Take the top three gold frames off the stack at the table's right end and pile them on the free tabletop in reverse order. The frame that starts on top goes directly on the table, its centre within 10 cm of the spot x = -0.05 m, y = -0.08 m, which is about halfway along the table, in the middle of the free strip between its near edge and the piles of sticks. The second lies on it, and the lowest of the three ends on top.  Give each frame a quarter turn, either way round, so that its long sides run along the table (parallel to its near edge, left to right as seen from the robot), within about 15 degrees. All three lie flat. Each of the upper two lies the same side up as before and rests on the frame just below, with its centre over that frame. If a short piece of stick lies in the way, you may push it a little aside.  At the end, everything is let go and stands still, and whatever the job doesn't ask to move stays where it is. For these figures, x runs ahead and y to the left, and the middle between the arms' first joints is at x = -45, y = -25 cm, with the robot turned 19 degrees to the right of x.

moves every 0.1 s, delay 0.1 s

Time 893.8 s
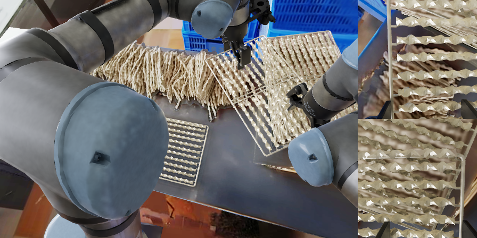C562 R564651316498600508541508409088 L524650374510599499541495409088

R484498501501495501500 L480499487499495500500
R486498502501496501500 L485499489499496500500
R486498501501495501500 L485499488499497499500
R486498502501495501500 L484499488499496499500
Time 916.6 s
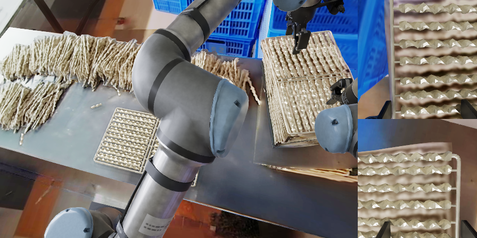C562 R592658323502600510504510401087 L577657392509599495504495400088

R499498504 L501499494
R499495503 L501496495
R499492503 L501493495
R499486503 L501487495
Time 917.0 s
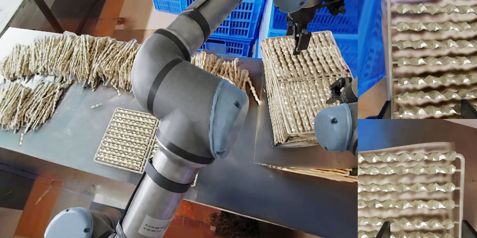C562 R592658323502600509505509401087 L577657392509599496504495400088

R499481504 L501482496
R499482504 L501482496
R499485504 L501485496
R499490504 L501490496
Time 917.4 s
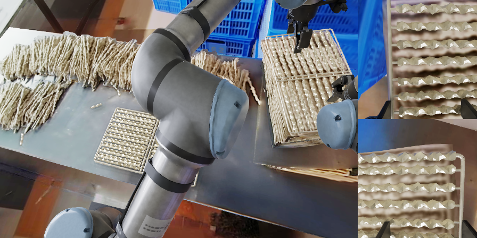C562 R592655323502600509505509401088 L577654392509599496504495400088

R499493504 L501493496
R499495504 L501495496
R499496504 L501496496
R499496504 L501497496
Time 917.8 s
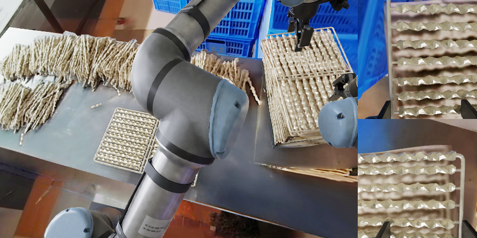C562 R592654323502600509505509401088 L577652392509599496504495400088

R499497504 L501497496
R499497504 L501497496
R499497504 L501497496
R499497504 L501497496
R499497504 L501497496
R499497504 L501497496
R499497504 L501497496
R499497504 L501497496
R496497503501498500500 L496497494499500500500
R493497502501497500500 L490497493499498500500
R490497501501496501500 L484498491499497500500
R488497500501495501500 L481498490499496499500
R487497500501495501500 L479499489499496499500
R486498499501495500500 L478499488499496499500
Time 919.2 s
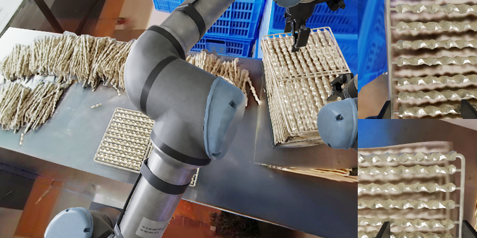C562 R590653323502600509507509401088 L573652391509599496506495400088

R486498499501495500500 L478499488499496500500
R486498499501495500500 L477499488499495500500
R489498500501496500500 L483499490499496500500
R489498501501496500500 L482498490499496500500
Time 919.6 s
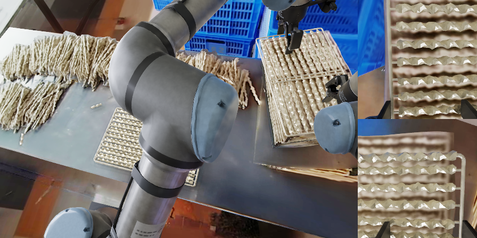C562 R587653322501600509511509401088 L568652389510599496510495401088

R489498501501496500500 L482498489499496500500
R488498501501495500500 L480498489499496500500
R487497500501495500500 L479499488499496500500
R486497500501494501500 L478499488499496500500
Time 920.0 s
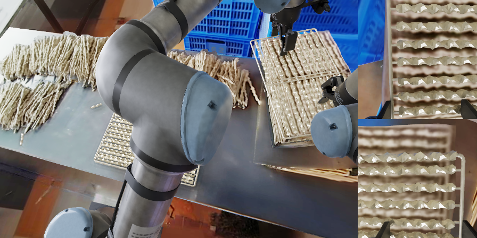C562 R585653321501600509515509401088 L563652388510599496514495401088

R486497500502494501500 L478499487499496500500
R486498500502494501500 L478499487499496500500
R486498500502495501500 L478499487499495500500
R488498501501496500500 L483499489499496500500
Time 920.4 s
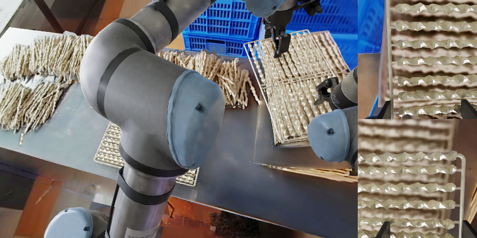C562 R582653320500600509519509402088 L557652386510599497518495402088

R488497502501496500500 L482499489499496499500
R488497502501496500500 L482499489499496499500
R487497501501495500500 L481499488499496499500
R486498501501495500500 L480499487498496499500
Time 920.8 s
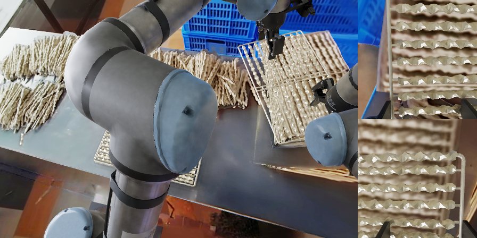C562 R579653319500600509522509403088 L552652384510599497522495402088

R486498501501495501500 L479499487498496500500
R485498501501495501500 L479499487498496500500
R485498501501495501500 L479499486499496500500
R485497500501494501500 L478500486499495500500
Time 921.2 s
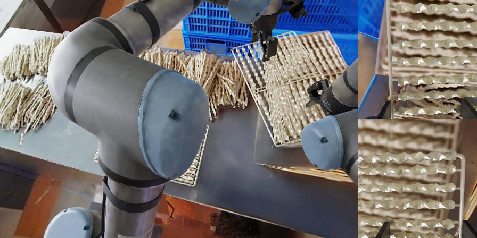C562 R577653319500600509526509404088 L547652383510599497525495403088

R488497501502495500500 L483500488499496500500
R488497501502495500500 L483500488499496499500
R487497501502495500500 L483500488499496499500
R486498502501495500500 L481499488499496499500
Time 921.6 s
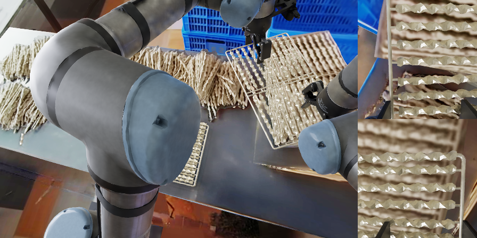C562 R574653318499600509529509405088 L542652381510599497528495404088

R486498502501495501500 L480499487499496499500
R485498502501495501500 L479499487499496500500
R485498501501495501500 L479499486499496500500
R484498501501495501500 L479500486499496500500
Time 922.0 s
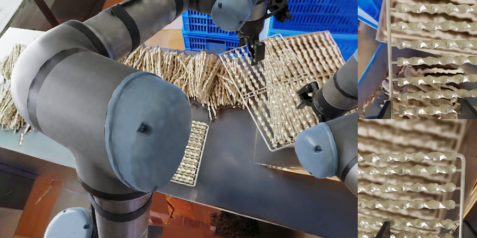C562 R571653317499600509534509406088 L537652379510599498532495406088

R484497501501495501500 L479500486499495500500
R487497501501496501500 L484500488499496499500
R487497502501496501500 L483500488499496499500
R487497502501495501500 L483500488499496499500
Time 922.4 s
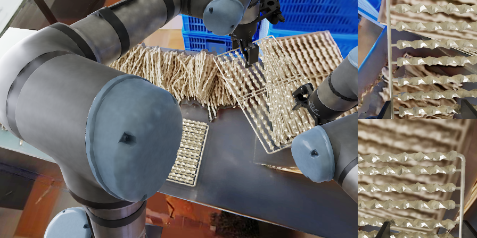C562 R569653317499600509536509407088 L532652377510599498536495407088

R486498502501495500500 L482499487499496499500
R485498501501495500500 L481499487499496499500
R484498501501495500500 L480499487499496500500
R484498501501494500500 L479499486499496500500
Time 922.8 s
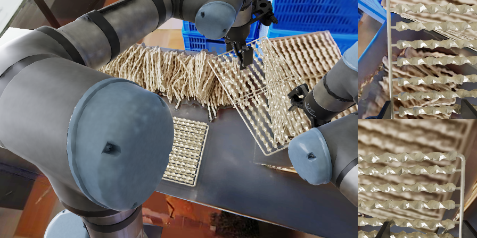C562 R566653316498600508540508409088 L527652375510599499539495408088

R484498501501494501500 L479500486498495500500
R484498502501494501500 L478500486499495500500
R487498502501496501500 L483500488499496499500
R486497502501496501500 L483500488499496499500
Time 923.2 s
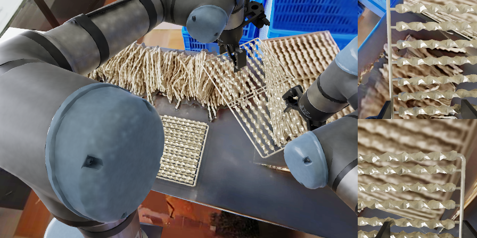C562 R563653316498600508544508410088 L522652373510599499543495410088

R486497502501496501500 L483500488499496499500
R485497502501495501500 L482500488499496499500
R484497502501495501500 L481500487499496499500
R484497502501494501500 L480500487499496499500
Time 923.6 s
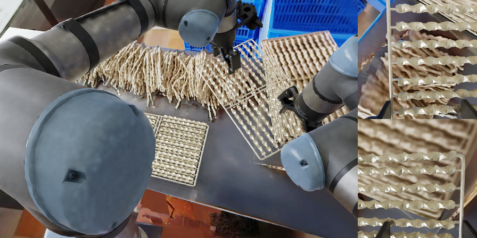C562 R560653315498600508547508412088 L517652371510599499546494411088

R483497502501494501500 L479500487499496499500
R483497502501494501500 L479500486499495500500
R483497502501495501500 L479500486499495500500
R486497502501496501500 L484499488499496500500
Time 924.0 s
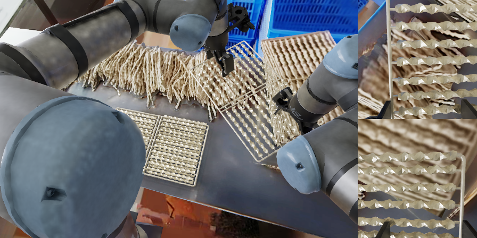C562 R557653315497600508550508414088 L512652369510599499549494413088

R485497502501496501500 L484500488499496500500
R485497502501496501500 L483500488499496499500
R484497502501495501500 L482500488499496499500
R483497502501495501500 L480500487499496499500
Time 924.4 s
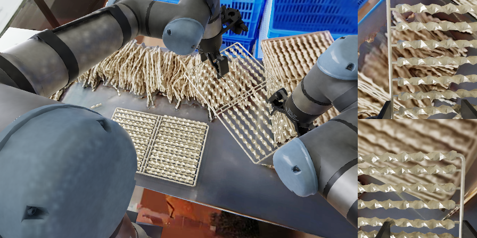C562 R554653314497600508553508416088 L507652367510600499553494415088

R483497503501494500500 L480500487499496499500
R483498503501494500500 L479500487499495499500
R483498502501494500500 L479500486499495499500
R483498502501494501500 L479500486499495499500
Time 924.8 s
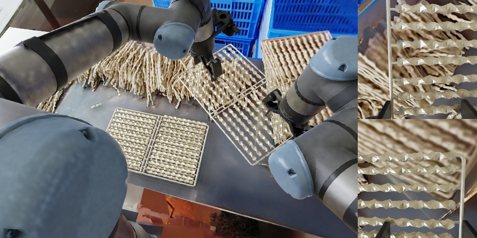C562 R551653314496600507557508418088 L501652364510599500556494418088

R486498502501496501500 L484500488499496499500
R485497502501496501500 L484500488499496499500
R484497503501496501500 L484500489499496500500
R483497503501495501500 L482500488499496500500
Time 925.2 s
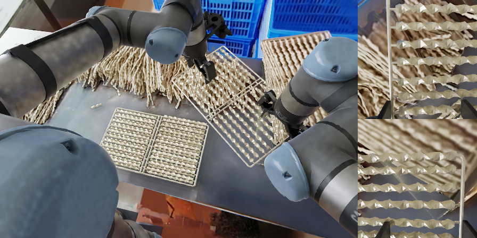C562 R548653314496600507560508420088 L497652362510599500559494420088

R483497503501495501500 L481500487499496500500
R482497503501494501500 L480500486499495500500
R482497502501494501500 L479500486500495499500
R481497502501494501500 L479500486500495499500
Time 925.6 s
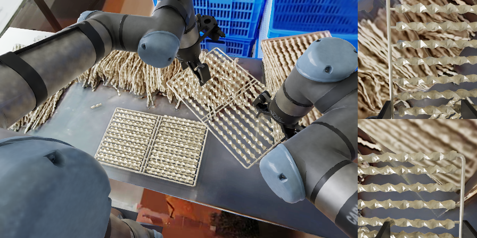C562 R545653314496600507563508423088 L492652360510600500562494422088

R481497502501494501500 L479500486500495499500
R484498503501496501500 L484500489499496499500
R484498503501496501500 L484500489499496499500
R484498503501496501500 L484500488499496499500
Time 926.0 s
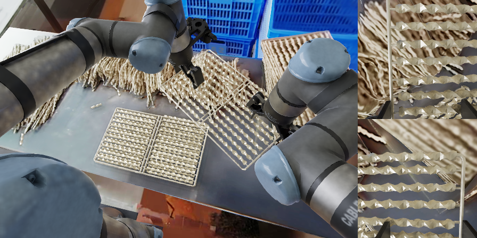C562 R542653314495600507566508426088 L487652358510599501566494425088

R483498503501495501500 L482500487499496499500
R482497502501495501500 L481500486499495499500
R481497502501494501500 L480500486499495499500
R481497502501494501500 L480501486499495499500
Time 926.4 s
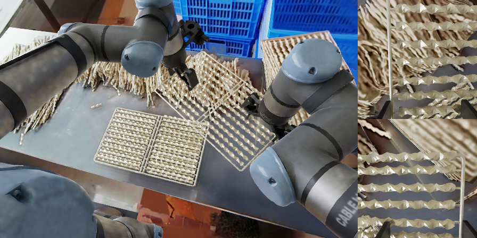C562 R539653313495600507569508428088 L483652356510599501568494427088

R481497502500494501500 L480501486499495500500
R481498502500494501500 L479501486499495500500
R484498503500496501500 L484501488499496500500
R484498502501496501500 L484501488499496499500
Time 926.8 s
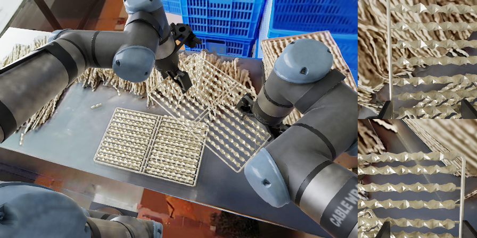C562 R536653313495600506572508431088 L477652353510599501571494430088

R483498502501496501500 L484501488499496499500
R482498502501495501500 L482501487499496499500
R481498503501495501500 L481500487500496499500
R481497503501494501500 L480500486500495499500
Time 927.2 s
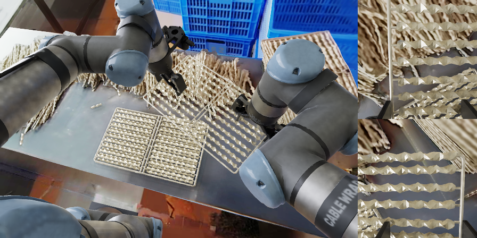C562 R532653313495600506574508433088 L473652351510599501574493433088

R480497503500494501500 L480500486500495499500
R480497502500494501500 L480500486499495499500
R480498502500494501500 L480501486499495499500
R484498502500495501500 L485501488499496499500
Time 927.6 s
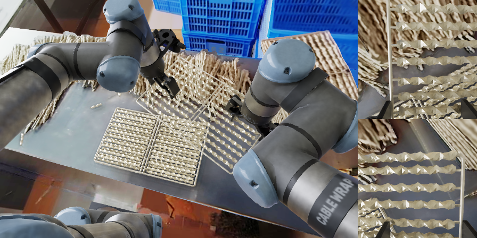C562 R529652313494600506577508437088 L468652348510599502576494436088

R484498502501495501500 L485501487499496499500
R483498502501495501500 L485501487499496499500
R482498502501495501500 L483501487499496499500
R480498502501495501500 L481501486500495500500
